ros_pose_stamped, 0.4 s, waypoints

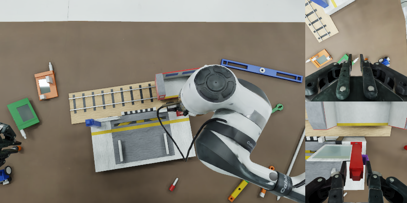R 541 -102 172, 0 0 -100, 15 -99 0, 34. L 417 401 259, 0 0 -100, -95 31 0, 20. Camera 454 15 873, 15 -1 -99, 0 -100 1
right_pose: {position: {x: 0.5414, y: -0.1021, z: 0.1724}, orientation: {x: 0.997, y: 0.074, z: 0.001, w: 0.002}}
right_gripper: {position: 0.0341}
left_pose: {position: {x: 0.4167, y: 0.4011, z: 0.2586}, orientation: {x: 0.589, y: -0.808, z: 0.000, w: 0.002}}
left_gripper: {position: 0.0202}

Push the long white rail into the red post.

right_pose: {position: {x: 0.5388, y: -0.1083, z: 0.2167}, orientation: {x: 0.997, y: 0.072, z: -0.002, w: 0.002}}
right_gripper: {position: 0.0337}
left_pose: {position: {x: 0.4168, y: 0.4010, z: 0.2587}, orientation: {x: 0.589, y: -0.808, z: 0.000, w: 0.002}}
left_gripper: {position: 0.0204}
